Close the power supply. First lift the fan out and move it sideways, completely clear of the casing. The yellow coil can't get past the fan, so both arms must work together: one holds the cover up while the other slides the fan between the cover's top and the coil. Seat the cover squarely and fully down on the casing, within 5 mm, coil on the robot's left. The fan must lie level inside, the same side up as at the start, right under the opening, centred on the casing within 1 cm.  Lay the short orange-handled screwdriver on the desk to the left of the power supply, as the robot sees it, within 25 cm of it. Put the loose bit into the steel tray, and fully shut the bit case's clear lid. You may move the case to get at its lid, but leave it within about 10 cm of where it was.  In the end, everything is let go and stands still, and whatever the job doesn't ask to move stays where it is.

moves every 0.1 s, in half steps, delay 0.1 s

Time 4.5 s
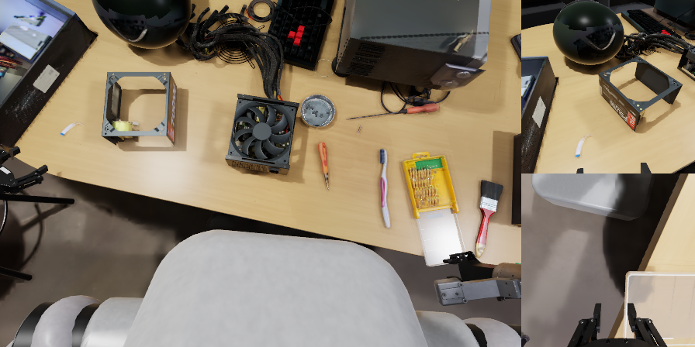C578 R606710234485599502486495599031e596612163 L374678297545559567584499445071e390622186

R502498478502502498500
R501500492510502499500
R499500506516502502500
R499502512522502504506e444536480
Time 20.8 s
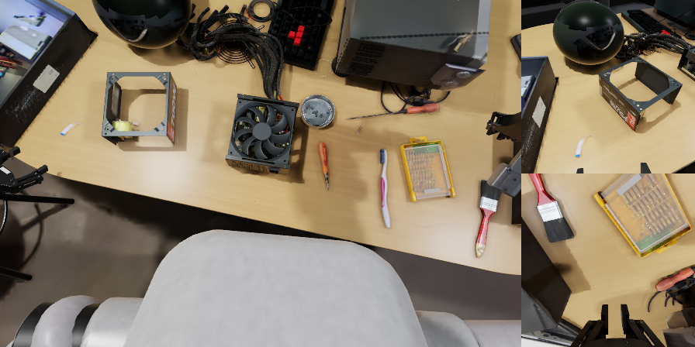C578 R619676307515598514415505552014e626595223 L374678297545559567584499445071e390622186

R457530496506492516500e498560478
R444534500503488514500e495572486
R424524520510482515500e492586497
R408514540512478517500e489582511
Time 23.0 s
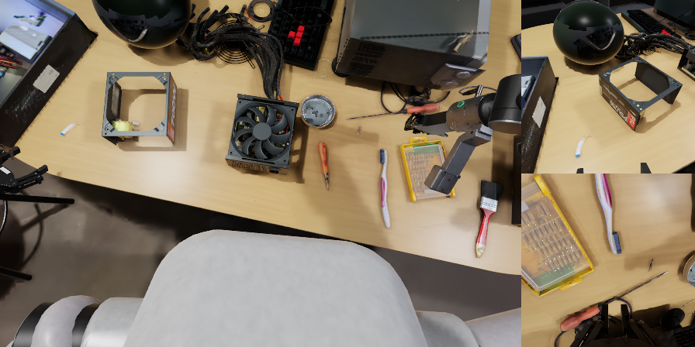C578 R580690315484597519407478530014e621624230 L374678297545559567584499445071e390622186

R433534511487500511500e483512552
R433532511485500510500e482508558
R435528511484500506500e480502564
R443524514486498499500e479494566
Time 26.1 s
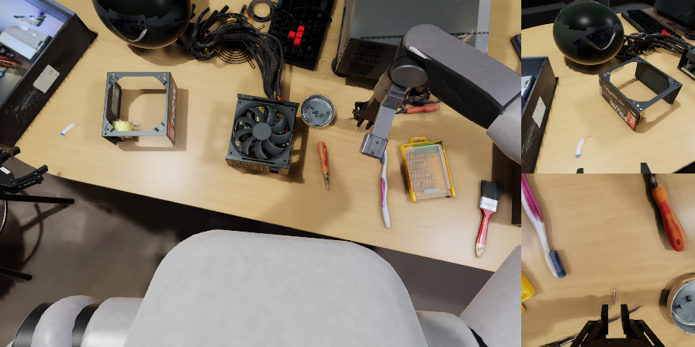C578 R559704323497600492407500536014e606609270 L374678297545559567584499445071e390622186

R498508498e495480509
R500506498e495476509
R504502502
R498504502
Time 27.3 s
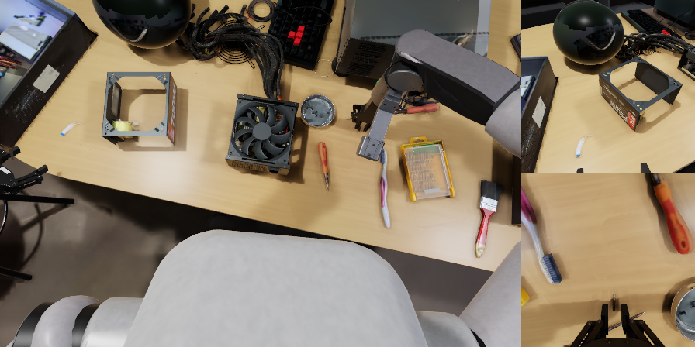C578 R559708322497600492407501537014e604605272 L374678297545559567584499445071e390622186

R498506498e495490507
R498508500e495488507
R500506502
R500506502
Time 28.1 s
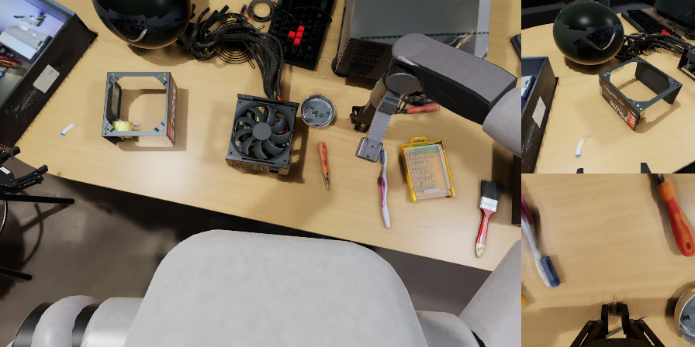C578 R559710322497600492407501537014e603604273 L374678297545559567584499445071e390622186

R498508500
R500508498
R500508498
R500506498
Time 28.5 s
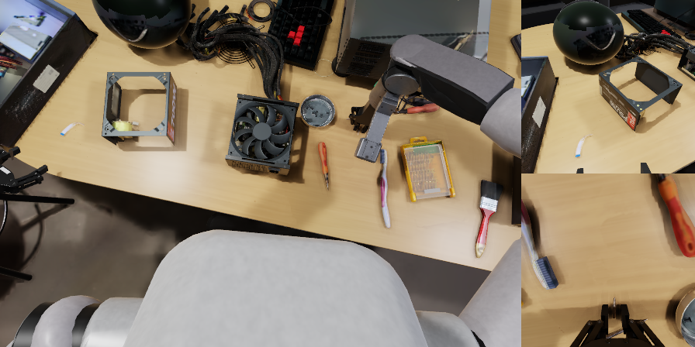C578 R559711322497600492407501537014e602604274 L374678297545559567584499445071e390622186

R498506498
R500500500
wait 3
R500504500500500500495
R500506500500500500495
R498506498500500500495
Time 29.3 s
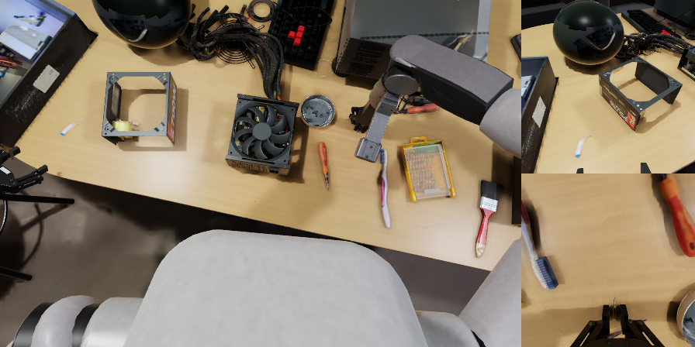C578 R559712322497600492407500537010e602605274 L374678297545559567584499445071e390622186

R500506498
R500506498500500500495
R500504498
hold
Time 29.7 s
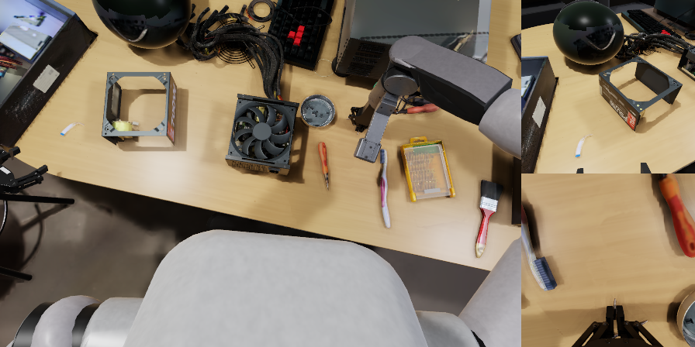C578 R559712323497600492407500537003e602605274 L374678297545559567584499445071e390622186

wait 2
R500488498
R500470498
R498436500
R498410504
R497436508
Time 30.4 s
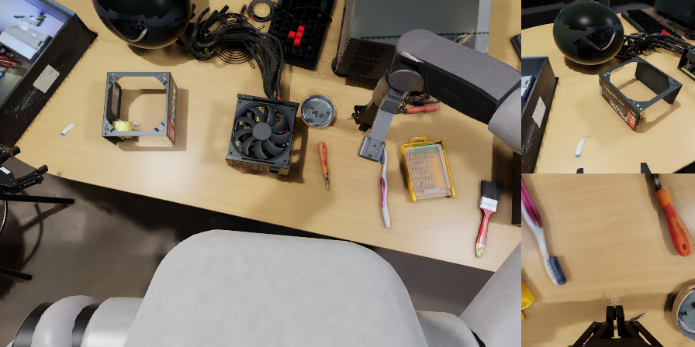C578 R559704321498600491407502538003e604602273 L374678297545559567584499445071e390622186

R497476508e500478500
R498496500e496488504
R498496500
R496498500
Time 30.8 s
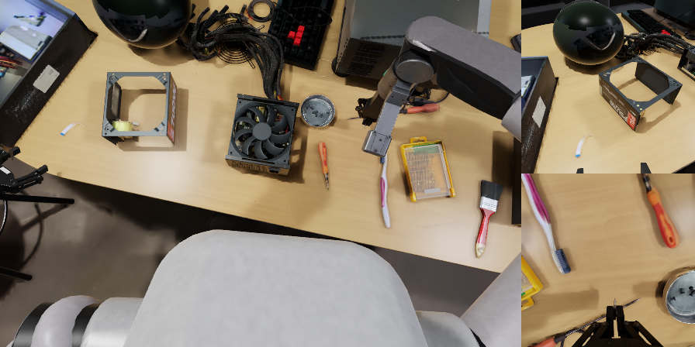C578 R559699322498600492407501538003e605597272 L374678297545559567584499445071e390622186

R496498498
hold
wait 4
R492500501500504502498e498500502
R472502501499514510498e498500502
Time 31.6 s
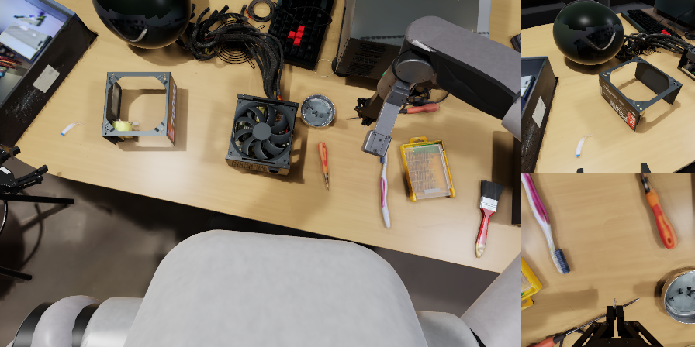C578 R559699322497600492408500538003e605597272 L374678297545559567584499445071e390622186

R446502501498526518498e496502502
R430500505496538522498e496504504
R419498512497548526498e494504505
R416496521497558528498e494504505
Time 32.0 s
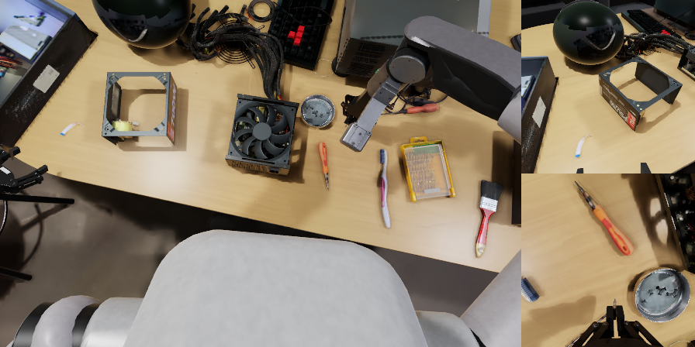C578 R546698323481598493420488559003e604598273 L374678297545559567584499445071e390622186

R422496526493564527498e495504507
R439500528490566521498e493506507
R457504532487568515498e493506507
R473510527485568510498e493504507
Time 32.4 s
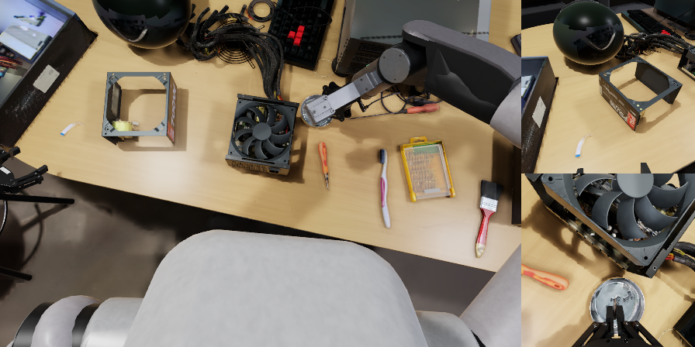C578 R530697329461592503461481590003e602598274 L374678297545559567584499445071e390622186

R490518519484564504498e493504507
R503522508482556500498e494504505
R512524497481546496498e494504505
R515524492485538493498e494504505
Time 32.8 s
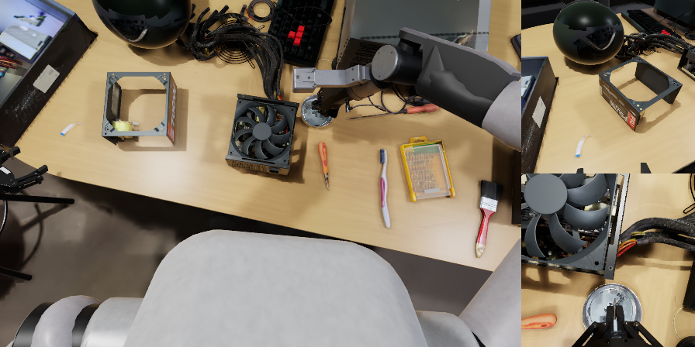C578 R528700333462592509506493600003e601599275 L374678297545559567584499445071e390622186

R515520490487526493498e496504502
R509512491491514495498e496504502
R504506498498506498498e498502500
hold
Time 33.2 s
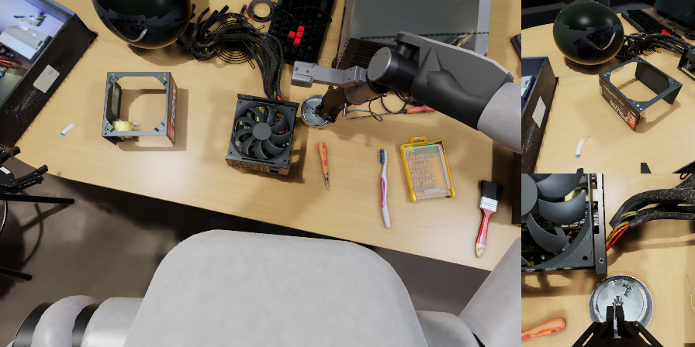C578 R531703331467594508523500597003e600600276 L374678297545559567584499445071e390622186

hold
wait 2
R500512502
R498524502
R498524500
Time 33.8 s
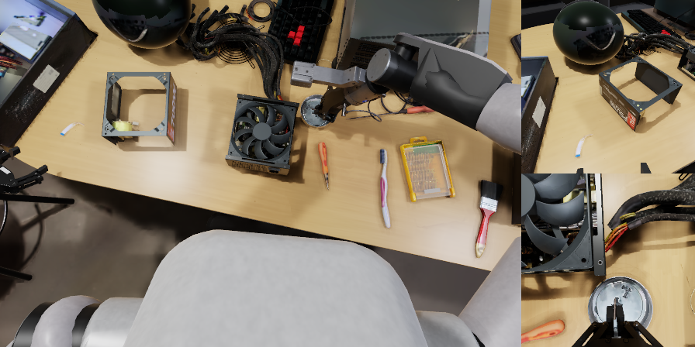C578 R530704332466594508523500597003e600600276 L374678297545559567584499445071e390622186

R500526500
R500528502
R502520502500500498514
R502508502500500498509
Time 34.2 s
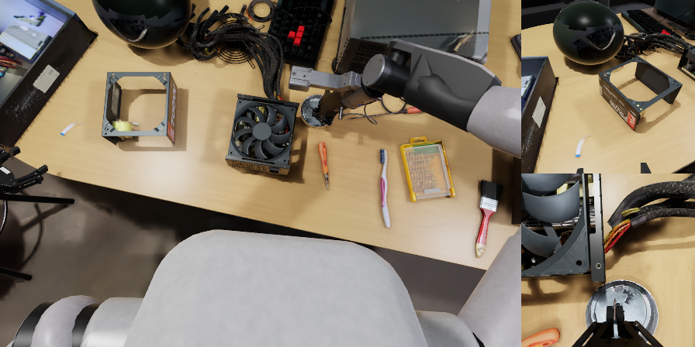C578 R530709332466594508523500597004e599603277 L374678297545559567584499445071e390622186

R502502502500500500506
hold
hold
R504502502
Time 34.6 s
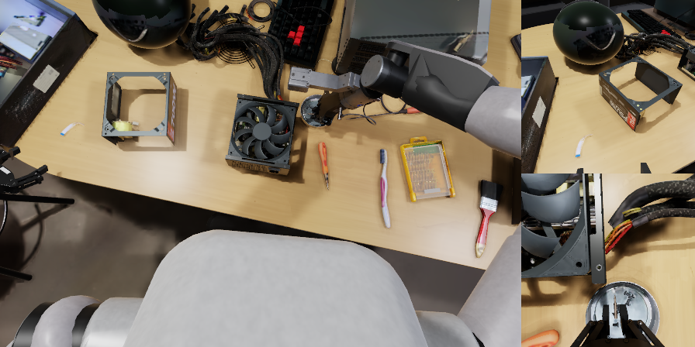C578 R529709332466594508523500597012e598603277 L374678297545559567584499445071e390622186

R506474497
R506448495
R503446492501506508500
R501458488502512516500
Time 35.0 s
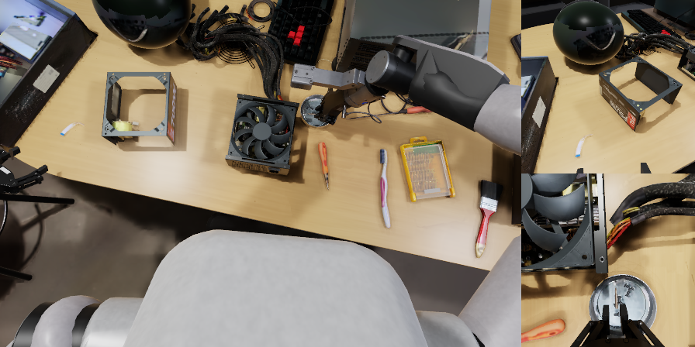C578 R531704330466594507524501597012e601601275 L374678297545559567584499445071e390622186

R504470481502520522508
R502472478501524526508
R503474470499526528509
R503472470501526530506
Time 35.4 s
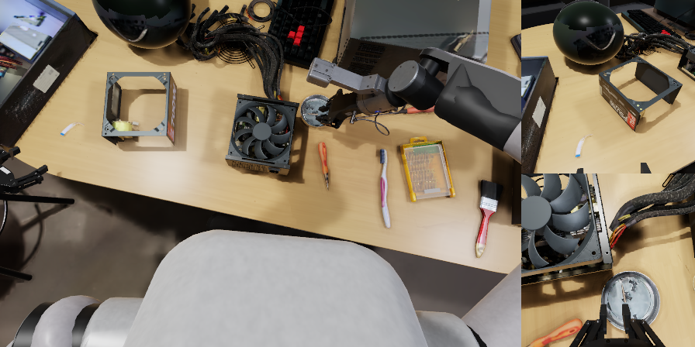C578 R531697327453587514537505593019e610601265 L374678297545559567584499445071e390622186

R505472467501524530507
R507472467501526528505
R507470467501526528507
R505470467499524528505
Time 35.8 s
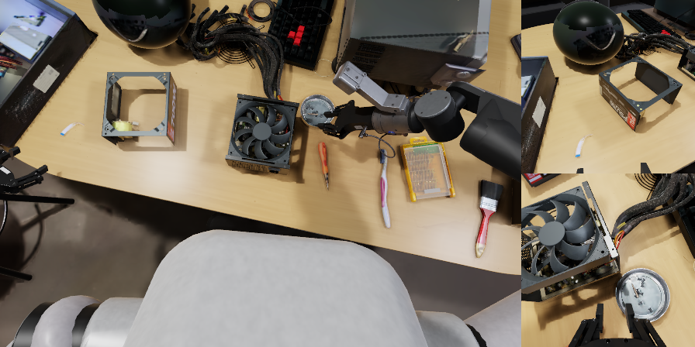C578 R532692320439575525552514584027e619603251 L374678297545559567584499445071e390622186

R507472469499526528507
R507472469501526528505
R507474465501526528508
R506476463499526528506
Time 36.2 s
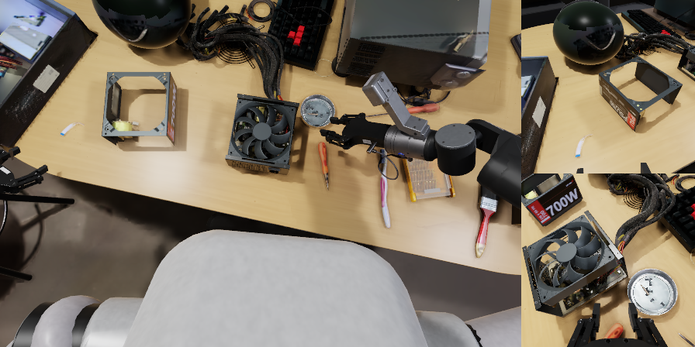C578 R533685315430561538562526574035e624604237 L374678297545559567584499445071e390622186

R507480467498520522506
R505484473498516518500
R503492486499510510500
R501500494
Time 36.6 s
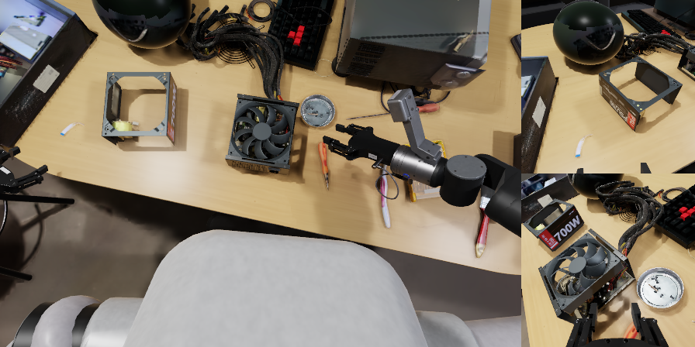C578 R534681310428550547567536565041e626603227 L374678297545559567584499445071e390622186

hold
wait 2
R498506496496498500500e500502504
R495526488486494503500e498508516
R488546481473490509500e495520533
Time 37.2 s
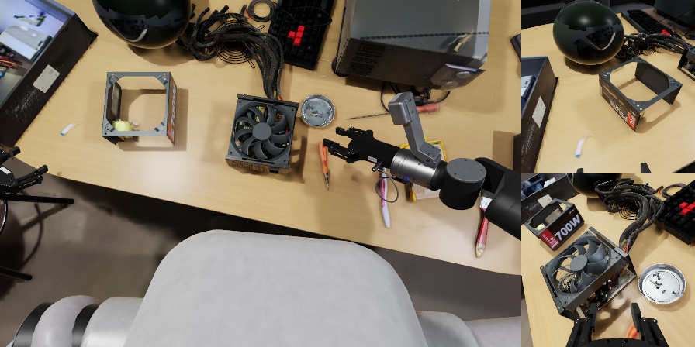C578 R534682308427551545566539564041e626604228 L374678297545559567584499445071e390622186

R481562472461490514500e490532543
R471562467452490523500e487546548
R458552462447490534500e481562546
R451534469444496542500e474576539
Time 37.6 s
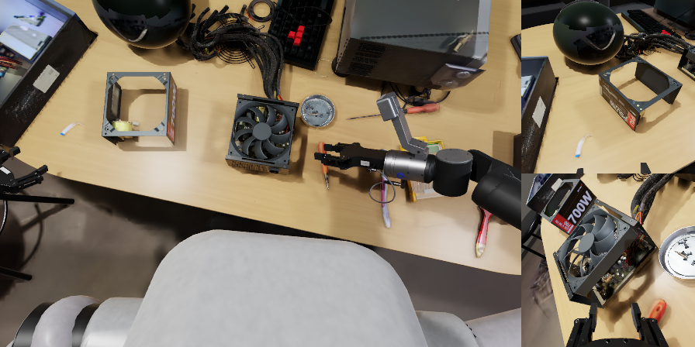C578 R528693302416550523554566553041e623611235 L374678297545559567584499445071e390622186

R447518475443502550500e471584527
R453500489447508556500e465586516
R464492500453512555500e466582503
R479488510461514548500e467572493
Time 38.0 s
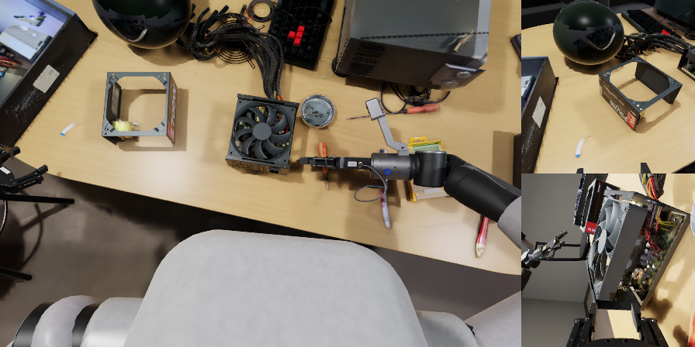C578 R519693298403521510523595520041e618626240 L374678297545559567584499445071e390622186

R491490513470514537500e475556488
R499496510482512524500e483534490
R500502504493506509500e494514497
hold
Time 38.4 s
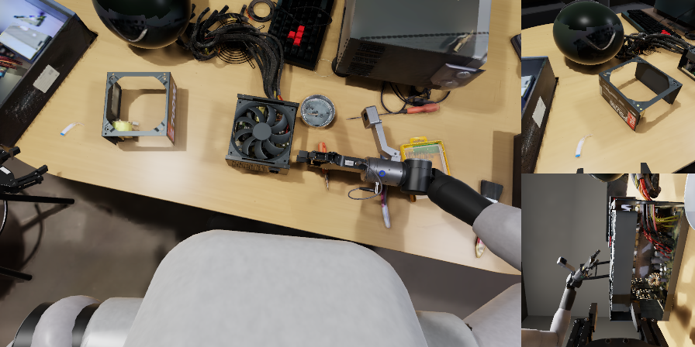C578 R517691299401501517501600501041e613636239 L374678297545559567584499445071e390622186

hold
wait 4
R490504505
R479510506
R472510505500502502500
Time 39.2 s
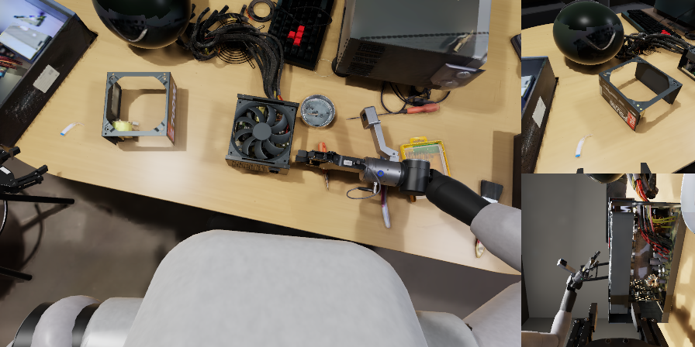C578 R516692300401501517501600500041e613637239 L374678297545559567584499445071e390622186

R484506502
R482506500
R476506504
R480502502
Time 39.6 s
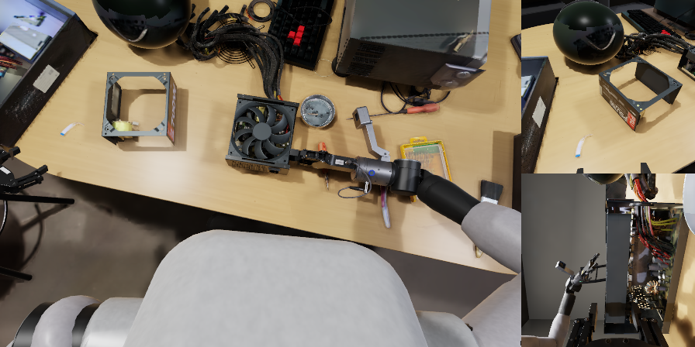C578 R511693301402500518500600500041e611639240 L374678297545559567584499445071e390622186

R482500502
R476502504
R480498502
R490496501500500500460
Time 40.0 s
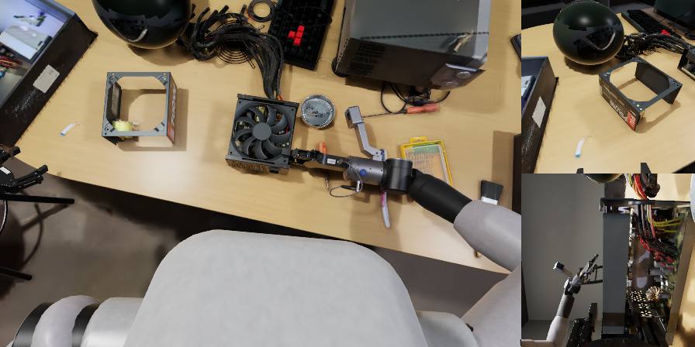C578 R507694302402500518500600500041e609641241 L374678297545559567584499445071e390622186

R498498500500500500460
R500498500502500500472
R500498500502500500476
R500498500500500500476
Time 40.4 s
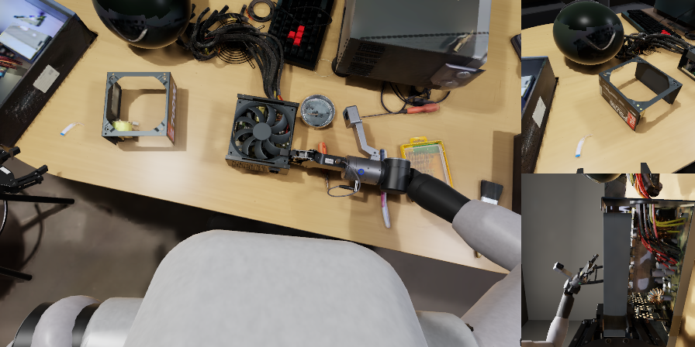C578 R506694302402500518500600500025e609641241 L374678297545559567584499445071e390622186

R500498500500500500476
R500478500
R500460500
R502448500
R506448497
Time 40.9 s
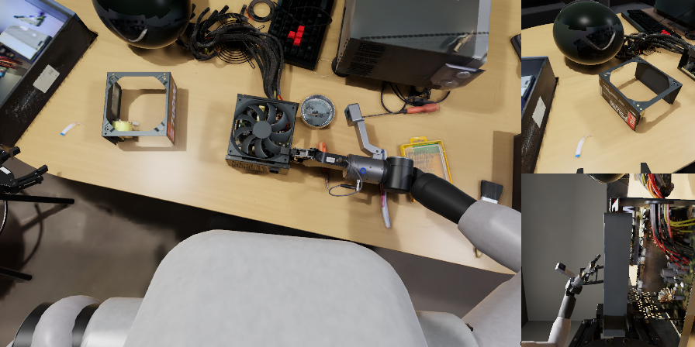C578 R507689302402501518501600500025e611638240 L374678297545559567584499445071e390622186

R531446485
R552444473
R569442467
R573438462
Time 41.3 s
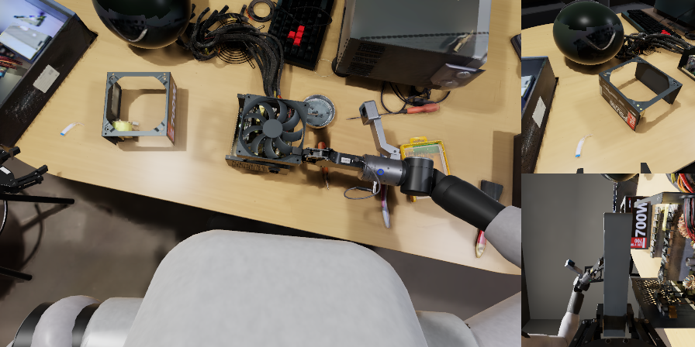C578 R514678298402500518500600500025e618629235 L374678297545559567584499445071e390622186

R577436462
R574436460
R574438460
R574438460
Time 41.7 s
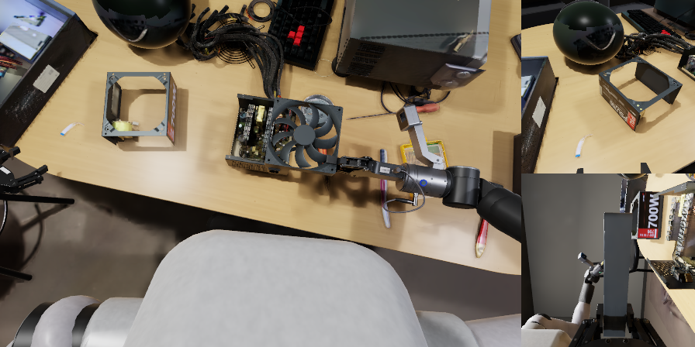C578 R529665290402500518500600500025e624612225 L374678297545559567584499445071e390622186

R575438462
R575438462
R563448467
R552456475
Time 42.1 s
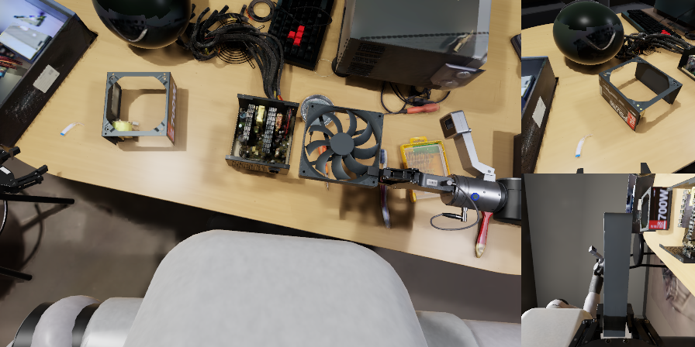C578 R544652282402500518500600500025e626597216 L374678297545559567584499445071e390622186

R527476487
R510494497
hold
hold
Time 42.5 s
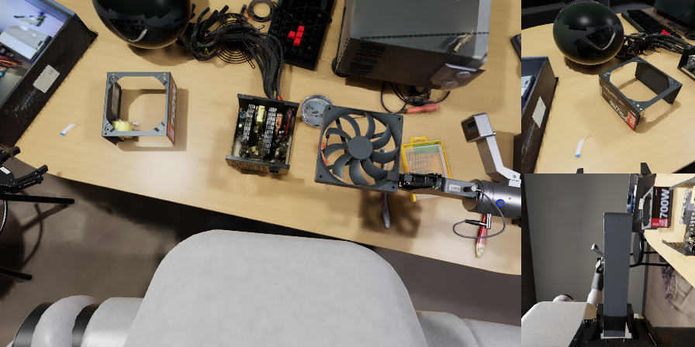C578 R549648279402501518501600500025e625591213 L374678297545559567584499445071e390622186

hold
R490512497500496500490e503512508
R460546484500492498490e504534522
R422588468500488498490e506566538
R386612449498486500490e502596542
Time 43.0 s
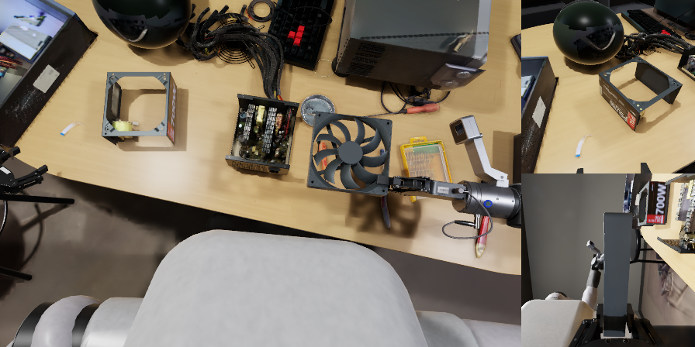C578 R544655277401503514503600501025e626596215 L374678297545559567584499445071e390622186

R363616439498490502490e491618535
R352602433499498506490e479630512
R355582434495506509490e469628489
R368558443493510509490e461612476
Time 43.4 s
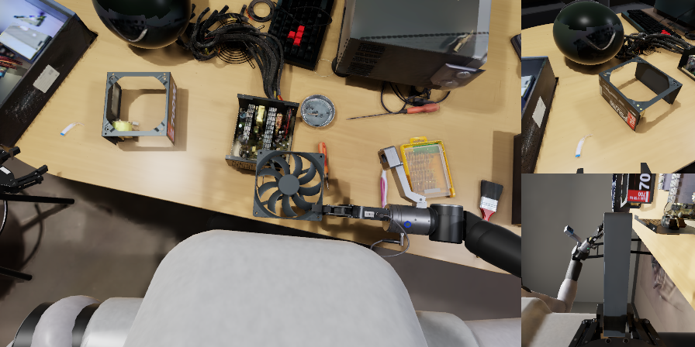C578 R517679267401504511504600503025e624617221 L374678297545559567584499445071e390622186

R398532462495512509490e463586470
R435514478497510506490e474552477
R473502491e489522489
R492498497
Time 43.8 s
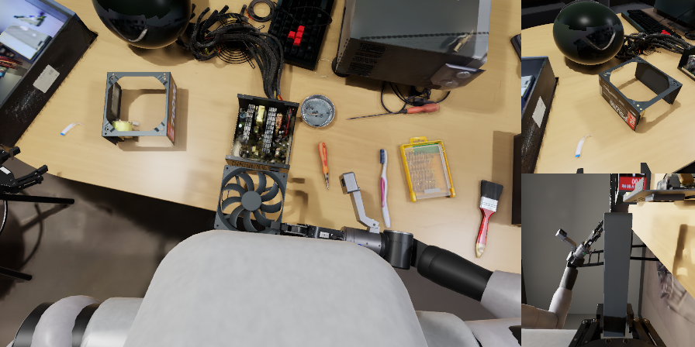C578 R500686260402500517500600500025e618633216 L374678297545559567584499445071e390622186

hold
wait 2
L500504504500502502500e498502504
L506516518503506508500e493506513
L512530537504512518500e488514525
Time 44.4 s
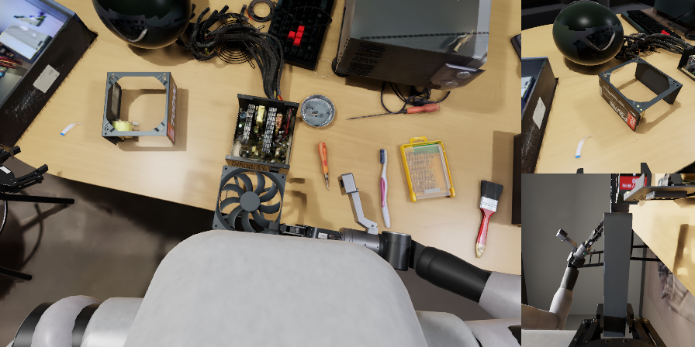C578 R500685260402500518500600500025e617633216 L374678297545559567583500445071e389623187

L520540556507518525500e482518540
L528542576511524533500e477520553
L535540587516532539500e474518563
L542530596521538544500e473514573
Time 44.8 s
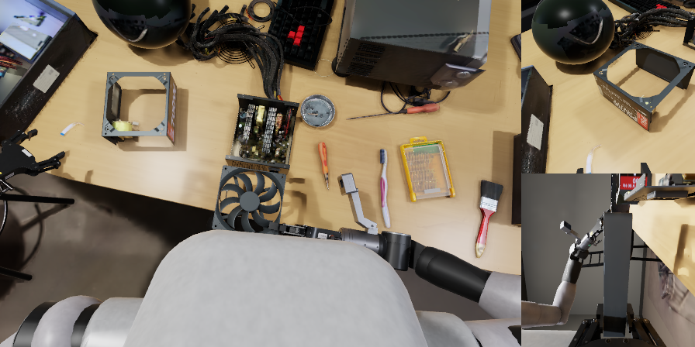C578 R499685260402500518500600500025e617633216 L378687310542563565572521434071e385626195

L547520602523544548500e472508579
L554506601527550550500e472498583
L556494597532554553500e474488583
L555488583530558553500e476476579
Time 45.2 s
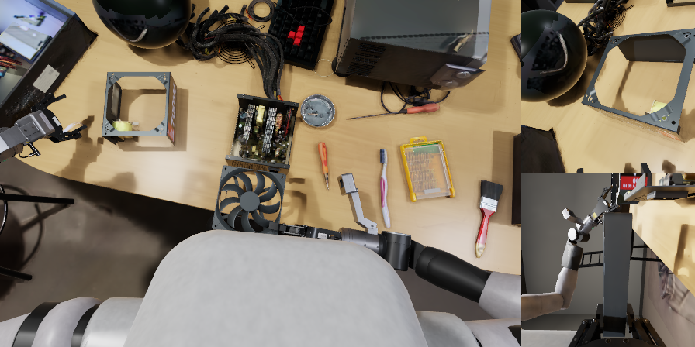C578 R499685260402500518500600500025e617633216 L388690330539566564534554423071e380627211

L551482563527560550500e477466575
L539480544525560548500e480458564
L525486524519556546500e483454554
L507490507512552543500e487450546
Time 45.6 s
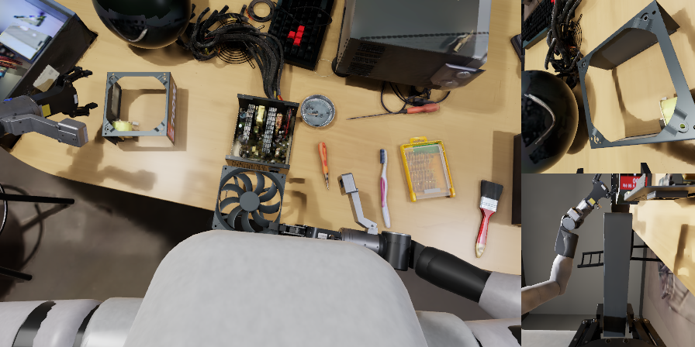C578 R499685260402500518500600500025e617633216 L398687341542569559477571433071e376620225

L493492491508548539500e489448535
L478494480502542536500e490450525
L469498473497534528500e494456517
L465496475496524522500e495464511
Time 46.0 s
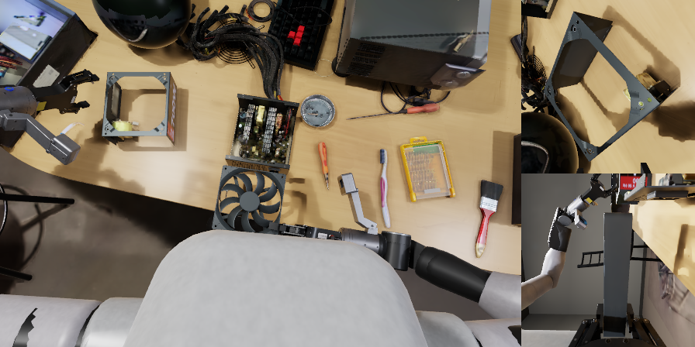C578 R499685260402500518500600500025e617633216 L397687338541578548439562451071e373610232

L470498477498516518500e496472504
L480498486499510510500e498484502
L493502491498506504500e500494502
L494500499
